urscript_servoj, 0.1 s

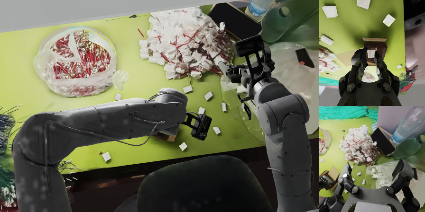R joints -89 -79 92 -126 -77 -3 65, 455 -243 179, 79 12 -60, 15 -99 0, 121. L joints -3 -86 29 -86 26 -30 -53, 322 -11 44, 0 0 -100, -86 50 0, 18. Camera 187 32 1277, 15 -3 -99, -19 -98 0
servoj([-1.5501, -1.3839, 1.6132, -2.2006, -1.3402, -0.0526, 1.1270]) # right
rq_move(0) # right
servoj([-0.0489, -1.4959, 0.5076, -1.5083, 0.4494, -0.5251, -0.9291]) # left
rq_move(218) # left

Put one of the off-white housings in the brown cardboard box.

servoj([-0.0471, -1.5004, 0.5083, -1.5080, 0.4529, -0.5216, -0.9276]) # left
rq_move(255) # left
